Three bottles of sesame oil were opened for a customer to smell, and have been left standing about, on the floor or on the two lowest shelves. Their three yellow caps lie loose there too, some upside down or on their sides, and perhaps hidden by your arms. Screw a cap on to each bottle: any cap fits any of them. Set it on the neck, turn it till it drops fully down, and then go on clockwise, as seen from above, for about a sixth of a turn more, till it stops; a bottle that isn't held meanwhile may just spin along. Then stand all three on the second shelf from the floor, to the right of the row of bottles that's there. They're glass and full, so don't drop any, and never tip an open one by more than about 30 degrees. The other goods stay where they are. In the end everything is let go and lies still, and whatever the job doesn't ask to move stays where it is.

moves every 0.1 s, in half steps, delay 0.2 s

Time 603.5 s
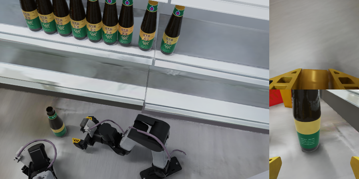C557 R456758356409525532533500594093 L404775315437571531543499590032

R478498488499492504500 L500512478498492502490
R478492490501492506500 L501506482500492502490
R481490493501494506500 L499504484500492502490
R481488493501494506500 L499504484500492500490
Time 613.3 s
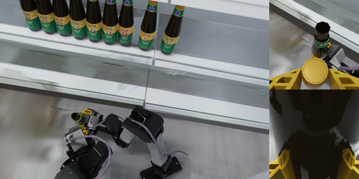C557 R456752369405508530525466591061 L464716331463538585586481547033

L499476484524494508490
L500480486521494506490
L500480486521494506490
L500480486519494507490
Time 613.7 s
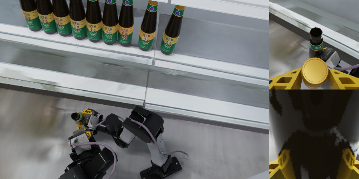C557 R456752369405508530525466591061 L466713331462530587588481545033

L498484486517496505490
L494488489514494502490
L492492491511494502490
L490492491510496500490
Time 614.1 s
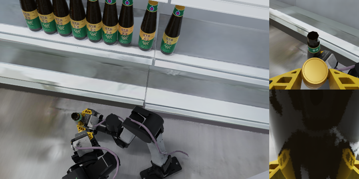C557 R456752369405508530525466591061 L467711330461524589588481543033

L492494491508496501490
L492494491508496501490
L493494493506496501490
L493496495
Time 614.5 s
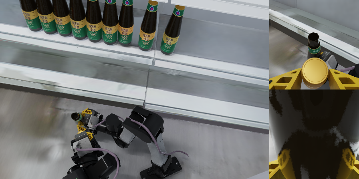C557 R456752369405508530525466591061 L467711330460522589588481544033

L495498497
L500500498
hold
hold
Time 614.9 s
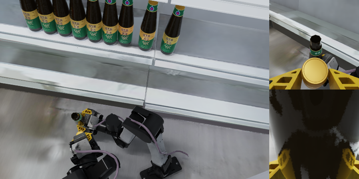C557 R456752369405508530525466591061 L466710329459520589587480545033

hold
hold
L490494522504502501490
L477486544513502504490
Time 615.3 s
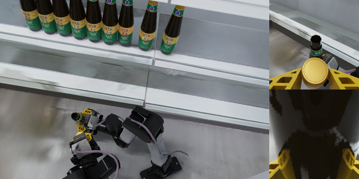C557 R456752369405508530525466591061 L466710329459520589587479545033

L460486551507502517490
L462494553498506535490
L476498551494510536490
L486500549493514532490
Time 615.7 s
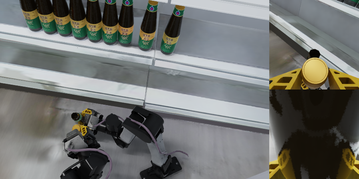C557 R456752369405508530525466591061 L460705337455508589581462544033

L493502544494514525490
L499502541495514521490
L505508530495512517490
L508512523494512513490
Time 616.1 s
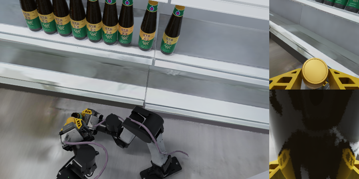C557 R456752369405508530525466591061 L456704342455503589584469544033

L509516517495510509490
L507518517497508507490
L507520517497508505490
L505522517497506505490
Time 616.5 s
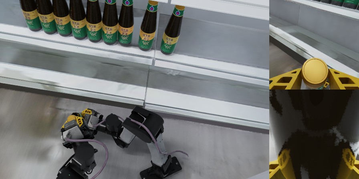C557 R456752369405508530525466591061 L456706345457502590587473542033

L503520520499506504490
L500520524499506504490
L500524526489508504490
L501524528482508503490
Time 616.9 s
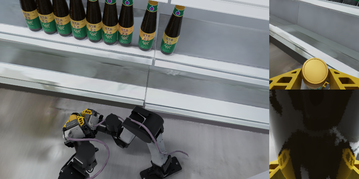C557 R457752369405509530525466591061 L456708347456501590586472542033

R500494500 L503520530482510499490
R498490498 L505518528484510499490
R498490498 L504526524481508497490
R498492498 L504530522477508496490
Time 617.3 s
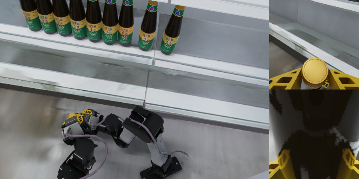C557 R457753370405511531525465590061 L456709349458507591587474542033

R500504502494502499490 L499514520483506493490
R503502504 L501512516487504496490
R503502506 L500506512492504499490
R501498506 L500506510494504501490
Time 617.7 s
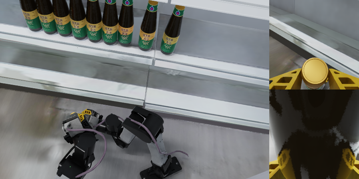C557 R456752369404509528524466591061 L456713350461516591587476542033

R501498506 L501506508494504501490
R501496506 L499506508494504503490
R501496506 L501506508494504503490
R501496504 L501504508494504503490
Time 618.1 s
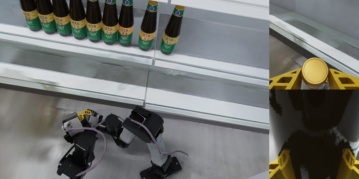C557 R456753369405510528524467591061 L456713351461518590587476543033

R501494504 L503502506496504503490
R500494502
R500494500
R500494500
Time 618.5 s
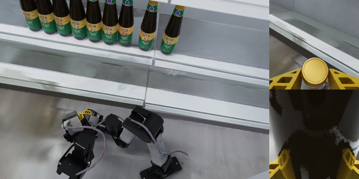C557 R456753369405510530525467591061 L456713351462519590587476542032

R500494500 L502502498498500502535
R500494500 L501500496498500502535
R500496500 L501496494498498498527
R501502496 L501484492503494491500
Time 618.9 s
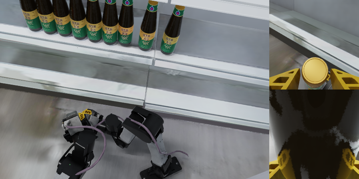C557 R456752370405509530526467591061 L456715351462521590588480542052

R501508496 L501472492503486481500
R501508496 L501460496504478473500
R501508496 L502458498504470465500
R501508496 L502458500507464458500
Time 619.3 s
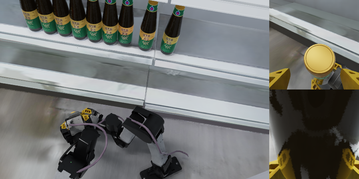C557 R456751370405508531526466590061 L455720349460531586588489545066

R502508498 L501458504508458454500
R502508498 L501458506512456451500
R502506498 L504460510514456449500
R502506498 L504464510516456449500
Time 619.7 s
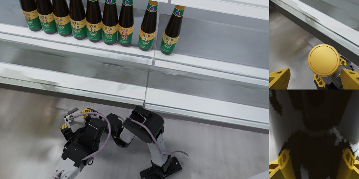C557 R456751370405508531526466590061 L456720347451550571578489562066

R502506498 L506470511515456447500
R502506498 L502476512513456447500
R502506498 L502480514511456447500
R502506498 L506482513511458447500
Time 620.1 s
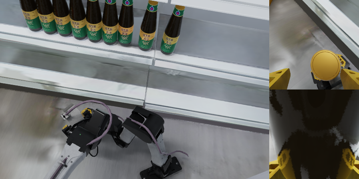C557 R456751370405508531526466590061 L457718346448563558562481576066

R502506498 L508484513511460447500
R502506498 L508486511509460448500
R502506498 L508486511510460450500
R502506498 L510488510508460450500
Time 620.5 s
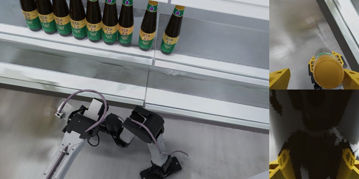C557 R456751370405508531526466590061 L458718345454576545543475587066

R502506498 L510490510508462450500
R502506498 L510490510510462450500
R502506498 L510490509510462452500
R502506498 L512490508510462452500
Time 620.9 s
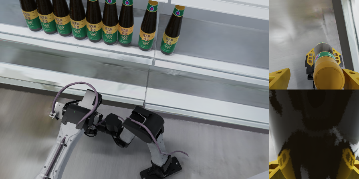C557 R456751370405508530526466590061 L460718346465587535522471593066

R502504498 L512490510510462452500
R502504500 L512490510510462452500
L514490510510462452500
L514490508510464452500
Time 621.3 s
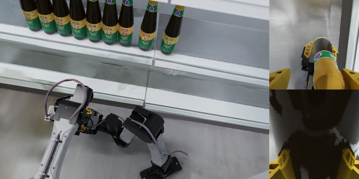C557 R456751370405509530526466590061 L461718346480593530500469595066

L514490508512464453500
L514488510514462453500
L513486506512470465500
L510486498508480478500
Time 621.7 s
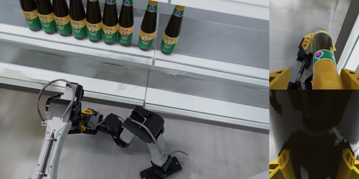C557 R456752370405509530526466590061 L463718348496595530479470593066

L508484499510486488500
L502482500511488492500
L498482500509488494500
L498482500510488496500
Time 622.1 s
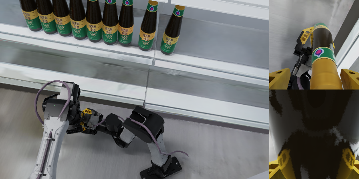C557 R456752370405509530526466590061 L465718348502596530473472592066

L498486500508490497500
L498492500506494499500
hold
hold
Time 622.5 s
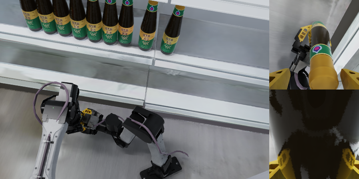C557 R456752370405509530526466590061 L465715348502594534468468589066

hold
hold
hold
L493500507500500500460
L488498512500500500460
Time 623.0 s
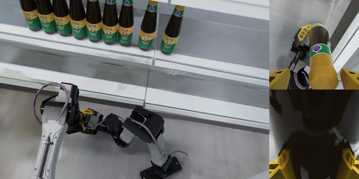C557 R456752370405509530526466590061 L465716348502594534467469589066

L488498512498500500460
R501498504 L493500507496502501468
R501498504 L493502507496502503469
R501498504 L493502507498502502469
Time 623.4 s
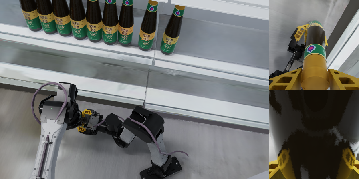C557 R456752369405509528524465591061 L464715350503594535466468588032

R501498504 L493502507
R501498504 L493508509
R501498504 L494514511
L494520513
L493520509
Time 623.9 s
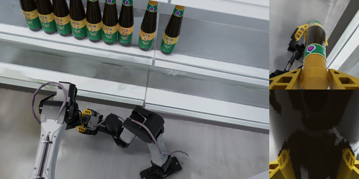C557 R457752369405509530525466591061 L464715350504593535466468588032

L495526507495502505490
R497498496 L495530505492502503490
R497498496 L495528505493508507490
R495494497 L495526505493514509490
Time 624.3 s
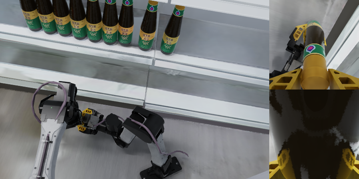C557 R457753370406510531526466590061 L464716351504593536466467588032

R495494497 L495524505495536517490
R495494497 L494524503496556525490
R495494497 L494524503496582537490
R495494497 L494524503497602543490
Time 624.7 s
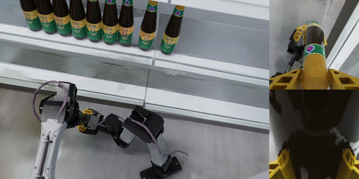C557 R457753370406510531526466590061 L464716351504593536479465591032

R495492497 L494522503498616549490
R495492497 L496522503497622553490
R495492497 L495520505497626553490
R495490497 L495520505497628555490
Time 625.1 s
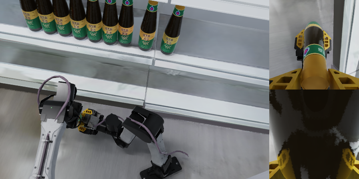C557 R457753370406511531526466590061 L462717349504593537532464588032

R495492497 L495520505497628555490
R497492496 L495520505497630555490
R497492496 L495520505498634557490
R497494496 L495520507498638559490
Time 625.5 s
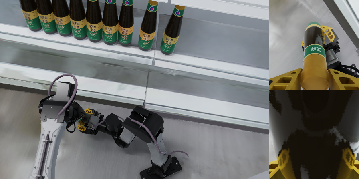C557 R457753370406510532527465590061 L459718348504593537576473559032

R495494493497494505490 L500500500500500500490
R494496489496492503490 L500500500500500500490
R494496489498492502490 L500500500500492498490
R498494502 L501500506
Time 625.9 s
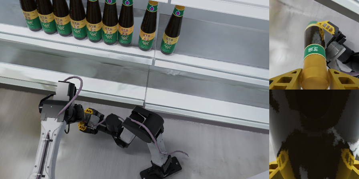C557 R457753370405510531526466590060 L458718348504593537593483533032

R498494502 L501500506
R498494502 L501500506
R498494502 L501506508501492496490
R499496504 L502510510501484494490
R499496504 L501510508501492496490
R499496504 L501510508500498500490
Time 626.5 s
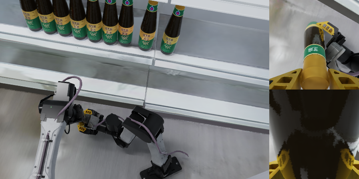C557 R457753370405510530525466591060 L458718348504593537593482534032

R499496506 L501510508502524510490
R501496506 L502510510503546518490
R501496504 L501512508503580532490
R497500496 L501512504503608544490
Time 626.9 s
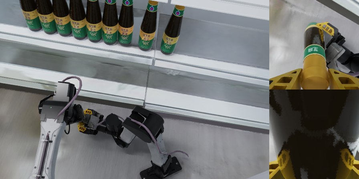C557 R457753371406509532527466590060 L458718349505592538593482531032

R496502489498494500490 L500500500500500500490
R495506481494488499490 L500500500500500500490
R495506481494488499490
R499504492 L501500506
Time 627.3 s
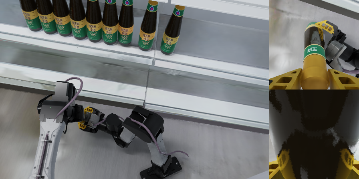C557 R457752371406509533528464589060 L457717349506592539597485521032

R499502496 L501500506503506504490
L501500506503508504490
L501500506503508504490
L501500506503508504529
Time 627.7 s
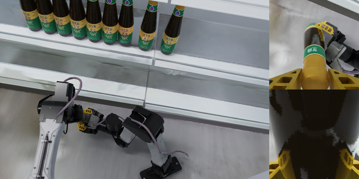C557 R457752371405509531527466590060 L457717349505592539596485523032

L501500506503508504529
L501500506503508504523
R509512517507512493490
R512512524509516492490
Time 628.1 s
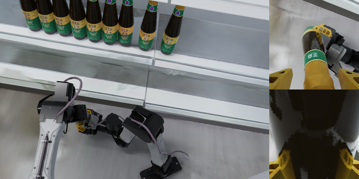C557 R455751368403506525522470593060 L457717350505591540597485521060

R512512524509516492490
R512512522509514492490 L500476488
R509510519507512493490 L498450476
R509508515505510495490 L477440463507498503500
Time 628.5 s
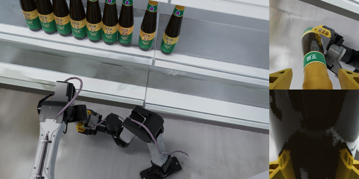C557 R456751368404507526523469592060 L457717349505592539597486519060

R506504509502506498490 L459446460515496507500
R505502503 L448458448516496511500
R511486504496504501490 L444470434517496515500
R519472507494508501490 L438484434517494517500
